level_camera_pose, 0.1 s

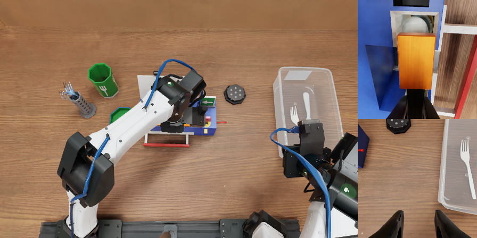R 285 648 158, -5 82 57, 100 0 9, 29. L -31 761 276, -7 99 12, -2 12 -99, 14. Camera 861, -1 94 35, 100 1 0
R571662289495582557600500509029 L492690319493599512498512401014

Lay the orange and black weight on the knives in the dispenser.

R571662289495582556600500509030 L494694320496600501496501400008
